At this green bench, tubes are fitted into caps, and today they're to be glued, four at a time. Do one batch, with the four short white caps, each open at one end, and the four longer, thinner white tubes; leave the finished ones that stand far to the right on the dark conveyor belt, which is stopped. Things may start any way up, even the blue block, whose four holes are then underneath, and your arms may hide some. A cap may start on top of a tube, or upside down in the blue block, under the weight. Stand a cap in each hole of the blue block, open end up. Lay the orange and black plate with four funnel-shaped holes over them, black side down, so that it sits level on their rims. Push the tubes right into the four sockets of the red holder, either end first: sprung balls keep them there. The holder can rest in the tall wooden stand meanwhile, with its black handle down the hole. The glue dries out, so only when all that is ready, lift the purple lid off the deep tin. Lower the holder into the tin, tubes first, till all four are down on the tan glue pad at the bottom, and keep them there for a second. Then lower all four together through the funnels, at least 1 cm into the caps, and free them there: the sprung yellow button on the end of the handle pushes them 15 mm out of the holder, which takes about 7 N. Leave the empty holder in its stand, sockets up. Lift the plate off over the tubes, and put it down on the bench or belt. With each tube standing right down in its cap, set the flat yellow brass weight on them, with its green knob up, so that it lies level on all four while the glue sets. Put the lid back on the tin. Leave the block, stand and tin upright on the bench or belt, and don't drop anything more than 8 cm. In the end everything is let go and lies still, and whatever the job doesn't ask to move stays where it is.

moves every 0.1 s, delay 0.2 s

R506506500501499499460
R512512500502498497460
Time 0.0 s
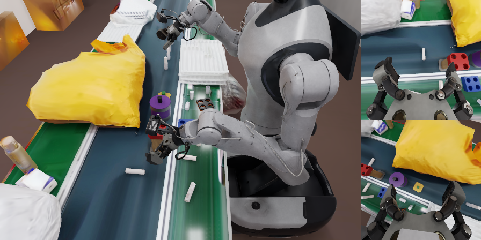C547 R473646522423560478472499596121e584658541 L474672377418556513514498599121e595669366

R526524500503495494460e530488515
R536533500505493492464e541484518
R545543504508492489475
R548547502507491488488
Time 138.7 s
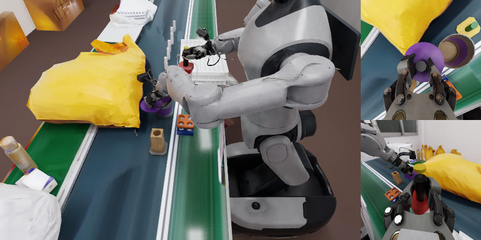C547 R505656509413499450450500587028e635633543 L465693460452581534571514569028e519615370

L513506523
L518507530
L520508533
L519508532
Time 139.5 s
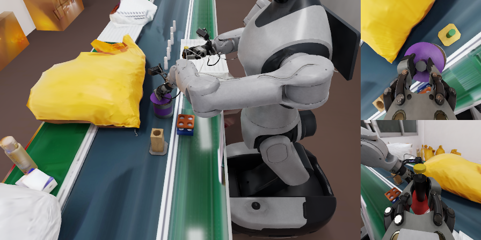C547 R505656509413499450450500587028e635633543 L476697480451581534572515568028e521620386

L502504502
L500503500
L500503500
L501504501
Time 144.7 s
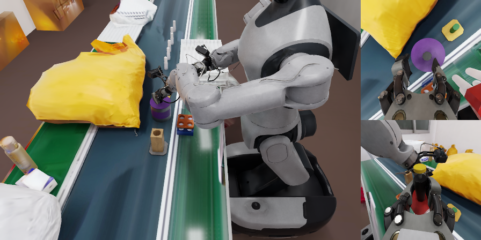C547 R505665476422500438438499578028e625644542 L475691469451578538573512568062e520618371

R499511443498493501490 L500454468514507506500e518500438
R499510452498494501490 L509462462514507506500e527505434
R498509469499496500490 L523480457514506505500
R499506481 L530492456513506506500
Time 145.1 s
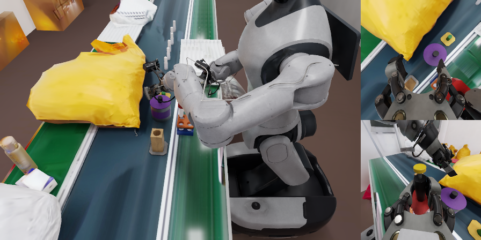C547 R505670452429500430430500571028e617656536 L472673457449566555578507563079e525614349

R499503492 L538510460513507505500
R500501496 L541521463513507505500
L543534469513506504500
L542541475513506504500e540520479
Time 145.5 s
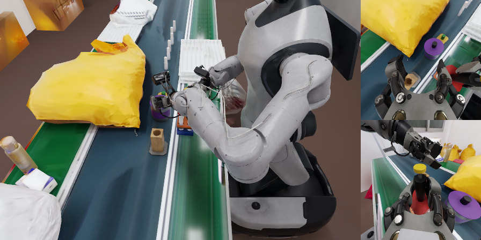C547 R505673446431500428428500569028e614660532 L482672439449549571582503557079e541617326

L541548482512507504500e531525491
L538551484512506504500
L534548489511506503500
L532546492510505503500
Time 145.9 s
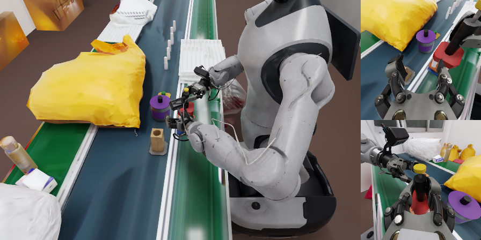C547 R505673446430499428428500570028e614660532 L497688428453531583587501549079e555624318

L522530498508504503500
L517522500505503501500
L508506504504502500500
L505501505
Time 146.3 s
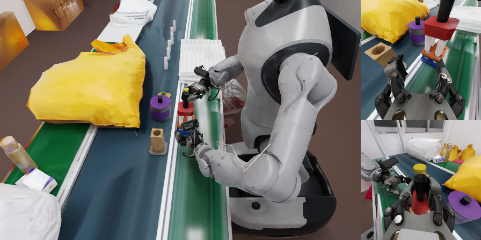C547 R505673446430499428428500570028e614660532 L507704423456519588590500545079e558633320

L502496506
L501496506
L502495506
L502495506
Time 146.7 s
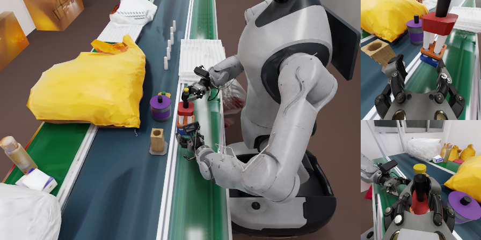C547 R505673446430499428428500570028e614660532 L508706423457518589590499544079e558634321

L502496506
L501495506
L501495506
L502495506
L502495506
L501496506
L501495506
R500500501 L502495506
R501501502 L502495506
R501502503501500500490 L501495506
R501503504 L501495506
R500503503 L502495506
R500503502 L502496506
R500503501 L501496506
R500504501 L501495506
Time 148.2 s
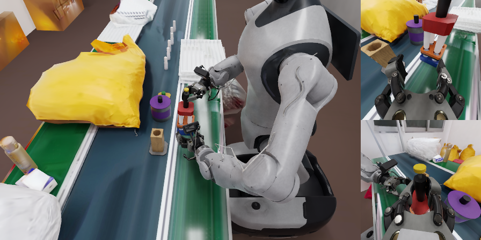C547 R505673446430500428428500570028e614659532 L508706423457518589590499544079e558634321

R500504501 L502495506
R500505501 L502495506
R501504500 L501495506
R501505500 L501495505
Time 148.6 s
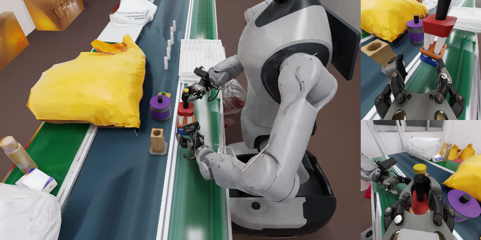C547 R505675447430500428428500570028e614659532 L508706423457518589590499544079e558634321

R500504500 L501496505
R500503500 L502496506
L502495506
L502495506
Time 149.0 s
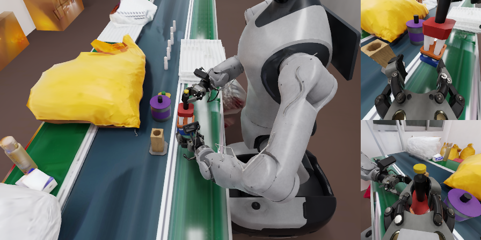C547 R505676447430500428428500570028e614660532 L508706423457518589590499544079e558634321

L501495506
L501495505
L501496505
L501496505
L501495505
L502495506
L502495506
L501495506
L501495506
L501495505
L501496505
R500501500 L501496506
R500502500 L502495506
R500505500500501499490 L502495506
R500506500 L501495506
R500509499 L501495505
R500511500 L501496505
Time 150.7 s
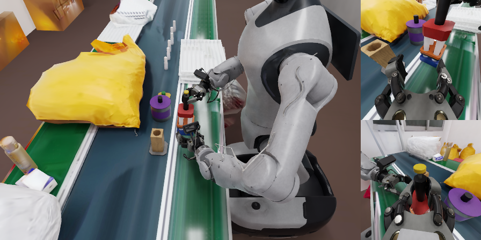C547 R505677447430500428428500570028e614660532 L508706423457518589590499544079e558634321

R500510500 L501496505
R500509500 L501495505
R500507500 L502495506
R499505500 L502495506
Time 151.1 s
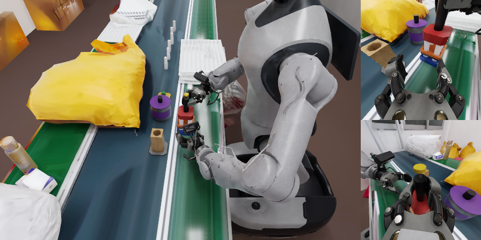C547 R505681447430500429429500570028e614660531 L508706423457518589590499544079e558634321

R499502500 L501495506
L501495506
L501496505
L501496505
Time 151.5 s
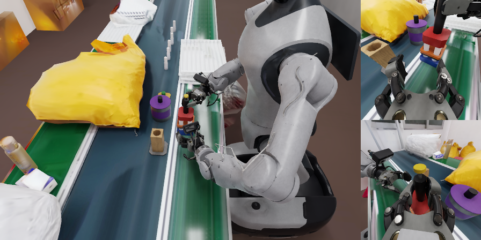C547 R505683447430501429429500570028e614661531 L508706423457518589590499544079e558634321

L501495505
L502495506
L502495506
L501495506
L501495506
L501496505
L501496505
L501495505
L502495506
L502495506
L502488509501500500460
L503481512501500500460
L503465519501500500460
L503453523500499500460
L505440529500498500464
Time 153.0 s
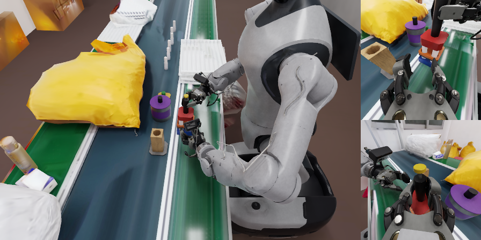C547 R505683447430501429429500570028e613661531 L509703425457520588590499544043e559632320

L506436531500498499479
L507435533501499499500
L506437532500499500500e499496499
L503448533e493504506
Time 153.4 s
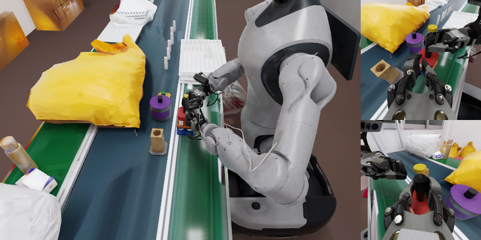C547 R505683447430501429429500570028e613661531 L511683434453524585588499548000e559627316

L500458533502500500500
L496475533
L493483533
L494493524
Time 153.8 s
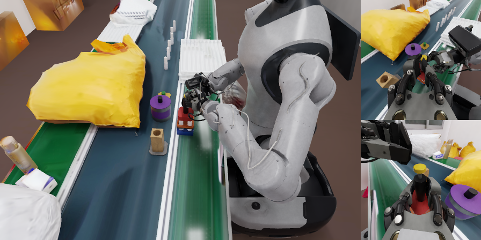C547 R505683447430501429429500570028e613661531 L510667445452527583586499551000e556627318

L496496517
L499499510
L500500506
L501502504
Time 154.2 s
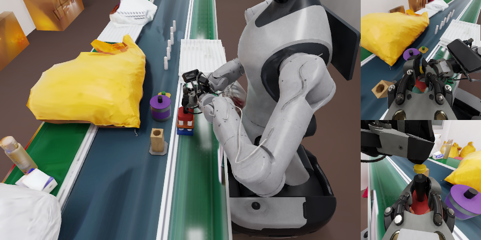C547 R505683447430501429429500570028e613661531 L508666452452526584587499550000e550630324

L503505504
L504508504
L504510504
R501498499 L504510504
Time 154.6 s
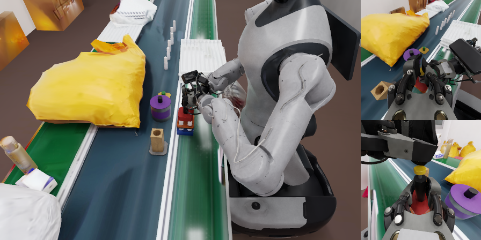C547 R505683447430501429429500570028e613661531 L507668453451525584586499550000e550631325

L504509504
L504505504e504508502
L504505503e504507502
L504504503
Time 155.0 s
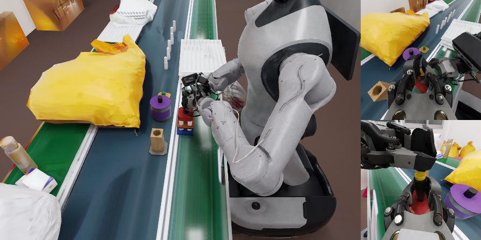C547 R505683447430501429429500570028e614661531 L507671453451524584587500550000e550633326

L504504503
R500498499 L504504502
R500498499 L504503502
R500498500 L504503502
R500498500 L504503503
R500498499 L504503503
R500498499 L504503502
R500498499 L504503502
R500498499 L504503502
R500498499 L504503503
R500498500 L504503503
L504503502
L504503502
L504503502
L504500503
L504497503
L505490502
L505483501
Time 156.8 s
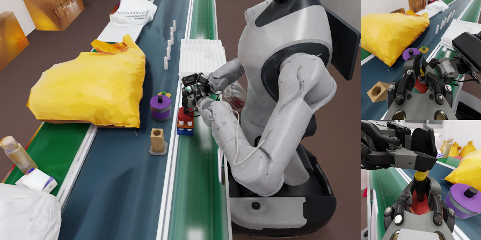C547 R505684447430501429429500570028e614661531 L507671453451524584587500550000e551634325

R499498501 L508480495
R499497502 L510479490
R497491502500501497490 L509485478498499501540
R496489502499501495490 L506489470496498501540
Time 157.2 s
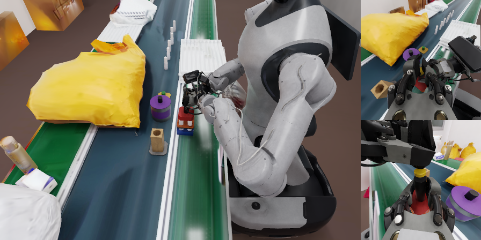C547 R505681446430499428428501570028e614661531 L509666451452525584587499550000e553631323

R492489501494502489490 L495493462492496503540
R489496501491503482490 L485494458489494505540
R486500500488504478490 L478494459487492506540e518481485
R483501500486504476490 L475494461487492506540e515486489
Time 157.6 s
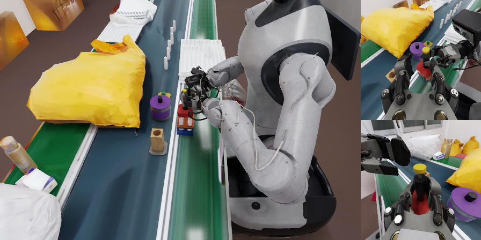C547 R503675446429502430430514570028e614661530 L508665437447533578584506554048e559623314

R481502499485504474490 L481494474491495504531
R481502499485504474490 L488495484494497503518
R482501499485504475490 L495494496498499502507
R482502499485504475490 L499494502
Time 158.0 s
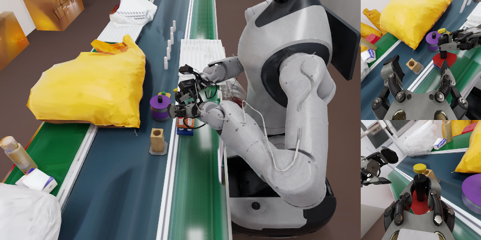C547 R496675445428513432446552566028e612665523 L499665422437542565577520561098e565616310

R481502498485504475490 L502494505
R481502498485504475490 L502494505
R482502498485504474490 L502495505
R482501498484503474490 L501495504
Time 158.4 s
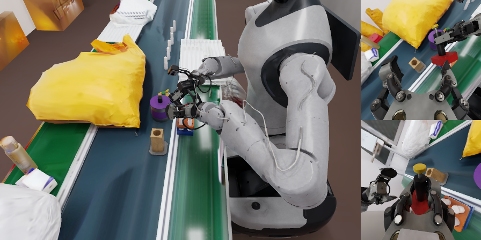C547 R489675444431523432475581553028e606670515 L498665420436543564576522561101e565616310

R481501498484503475490 L501495504
R481501498484504475490 L501495505
R482500497484504474490 L502495505
R482500497484503474490 L502495505
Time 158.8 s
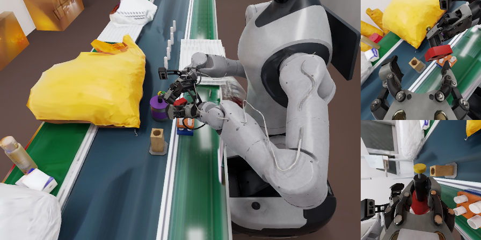C547 R482675444437531429511594532028e597673506 L498665420436543564576522561101e565616310

R482499497484503477490 L502495505
R484500497485503479490 L502495505
R489501497489502484490 L502495505
R493501498493501489490 L501496504
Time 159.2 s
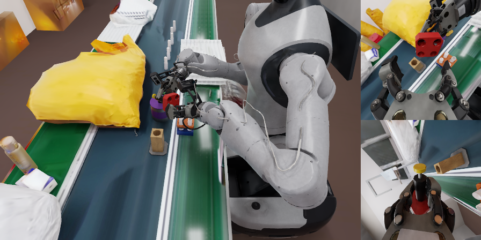C547 R475675443445536425544589510028e587674497 L498665420436543564576522561101e565616310

R498502498496500494490 L500498503
R500502498 L500499502
R502503498 L500499502
R502504499 L500499501
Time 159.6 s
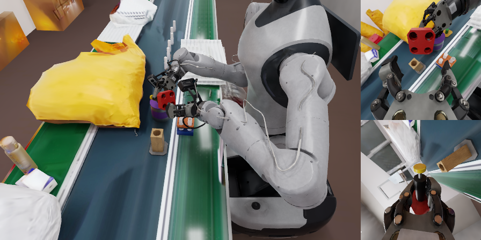C547 R473674443447536423555583501028e582674493 L498664421436542564576522561101e565616310

R502504499
R502504499
R502504499
R502504499
R501503499
R501502499
hold
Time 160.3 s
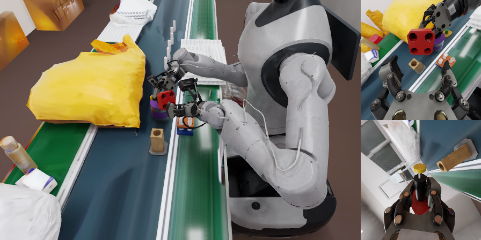C547 R473675442448536423556583501028e582674493 L498664421436542565576522561101e565616310

hold
L497502503
L495503506
L489507512499501500500
L484510516
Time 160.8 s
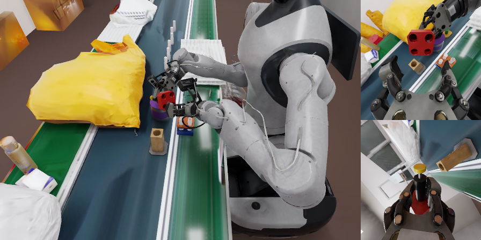C547 R473675442448536423556583501028e582674493 L498664422436542565576522561101e564616310

L480512519499501500500
L479513520
L481512519499501500500
L485511517
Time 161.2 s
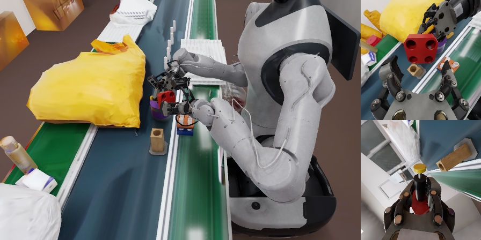C547 R473675442448536423556583501028e582674493 L491668429437543565577522560101e556622316

L490508511
L494506507
L497503503500501500460
L499501501500501500460
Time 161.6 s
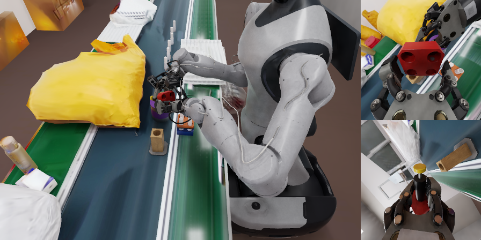C547 R473675442448536423556583501028e582674493 L485671434438543565577522559101e550626321

L500501499500500500460
L501501500500500500460
L501500500500500500460
L501500500500500500460
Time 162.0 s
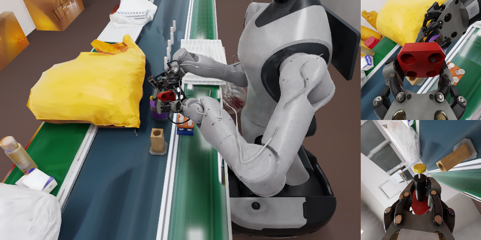C547 R473675443448536423556583501028e582674493 L485672435438543566578522559089e550626322

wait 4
R500500500500500501515
R500500500500500501515
R500500500500500500512
hold
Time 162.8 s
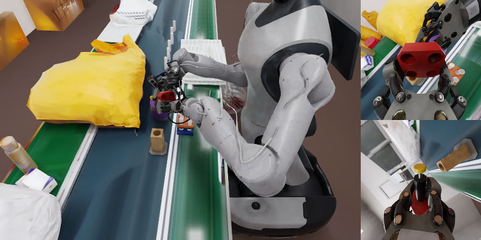C547 R473675442448535423555583501034e582674493 L485672435438543566578522559089e550626322

hold
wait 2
R502499504
R504498507
R508495515 L498500497497500497490
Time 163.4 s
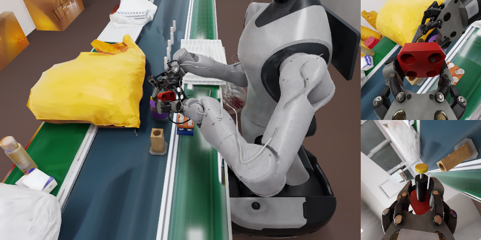C547 R473674442448535422556583501041e582674493 L485672435438543566578522559089e550626322

R511494523 L497501494493501495490
R510492535 L494498489487503491490
R509491543 L492498485483505487490
R505493546 L486493481480505486490
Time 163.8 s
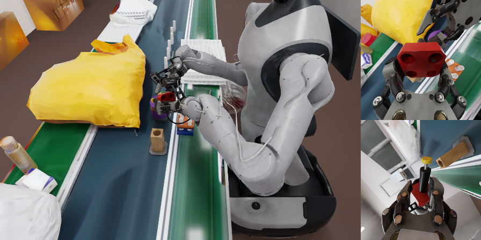C547 R477671448449535422556583500041e584674497 L486674433443553563581521555088e548624322

R502496545e503491556 L485493481478505485490
R500500536504501499500e501491543 L485492482477505484490
R499503526504501500500 L485493481477505484490
R499502512 L486494481477506484490e468483535
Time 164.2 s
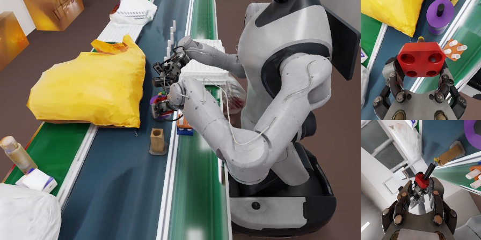C547 R479668464448534422555583499041e586673512 L483674424464582545589516542088e539616327

R499502506 L486495481477506484490e469480540
R500501502 L488498485480504485490
R500500502 L488499486482503487490
R500500502e501496511 L492502490488502491490
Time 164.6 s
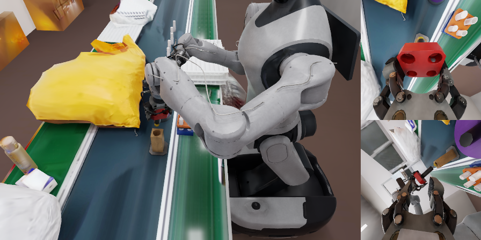C547 R479668468448536422555583501041e587671518 L479672416490598517595505530088e527609341

R499500502e501496513 L495502495493501495490e491481518
R500503502 L498502497497501498490e495482508
R500502501 L497500497
R500502501 L498499499
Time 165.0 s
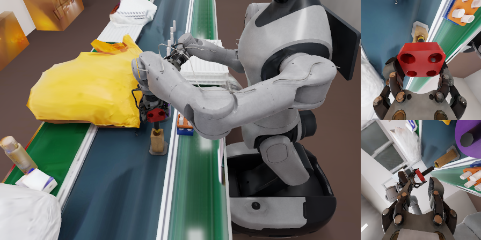C547 R479668468448535422555583501041e587670520 L477673413502600502596497527088e521604351

R500502501
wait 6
L501502500
L501504501
L501509501499500500490
L501513501e498488505
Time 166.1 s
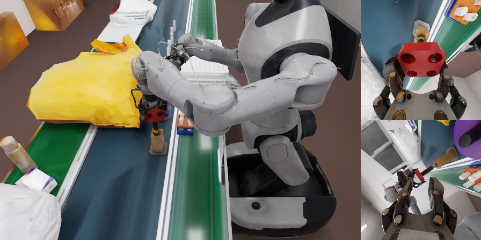C547 R479668468448536423555583501041e587670521 L476672412502600501596498527088e521601352

L501516500e498486506
L499514496
L500515498
L500516500
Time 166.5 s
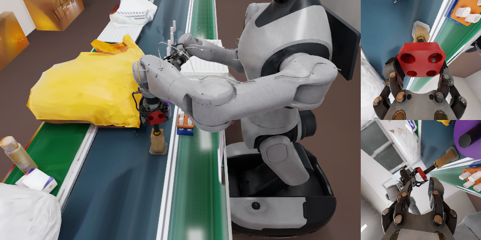C547 R479668469448536423555583501041e587670521 L476677413502600501596498526088e520599353

L501519499e498498506
L501521499e498497507
L500523498
L499525499
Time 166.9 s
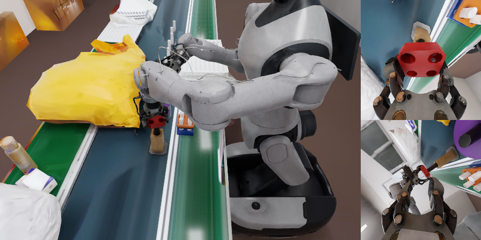C547 R479668469448536423555583501041e587670521 L476684413502600501596498526088e520600355

L501528499
L502529499
L502525499
L502521499
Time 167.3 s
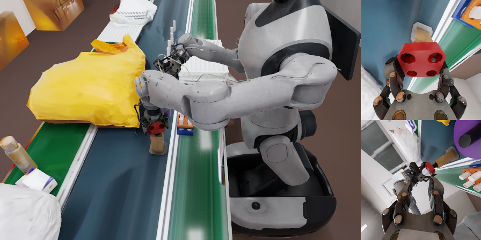C547 R479668469448536423555583501041e587670521 L476693413501600501596499527088e519603357

L501514499
L501509499
L501504500
L501502500
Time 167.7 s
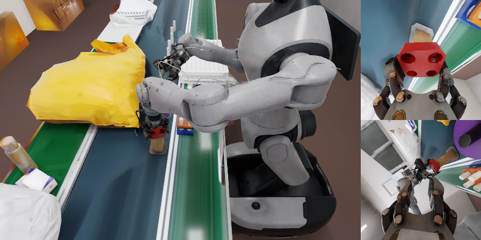C547 R479668469448536423555583501041e587670521 L476700413502600501596498527088e519606359

hold
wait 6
R495499505 L500500500500500500514
R490498510 L500500500500500500512
R479496520 L500496500500500500510
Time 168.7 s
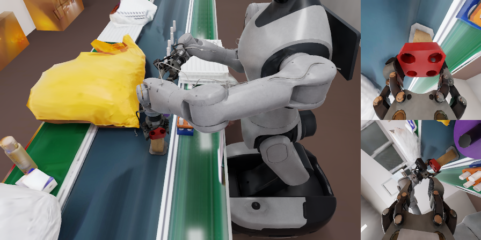C547 R479668469448536423556583501041e586670521 L476701413502600500596498527088e519607359

R471494528 L500492500
R466493534e471482529 L502483503
R466492534e471479530 L503475504500501501500
R475497526 L512471514500504501519
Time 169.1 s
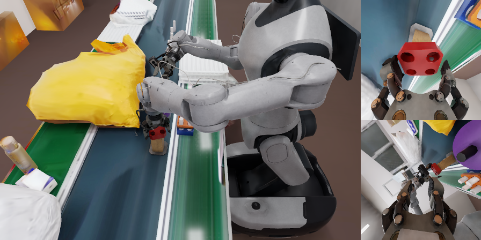C547 R471667477448535422556583500041e580667526 L477699413502600500597498526098e519606359

R483497517 L520471522500506500519
R492497506 L531477534501509500513
R497498503 L536483541501510501500
Re500493511 L541496543501512500500
